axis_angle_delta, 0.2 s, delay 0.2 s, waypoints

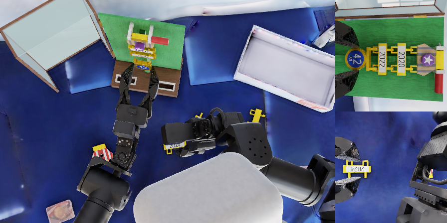R 256 -8 65, 0 43 -90, 100 0 0, 31. L 467 53 149, 94 -33 1, -33 -94 1, 46. Camera 151 33 1132, 18 -3 -98, -15 -99 0

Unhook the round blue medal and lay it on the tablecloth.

right position: -0.1 -0.1 0.0; rotation: -0.24 -0.97 0.00 0.4; gripper: 3.2
left position: -6.3 5.0 -2.0; rotation: -0.13 0.99 0.12 17.1; gripper: 3.4
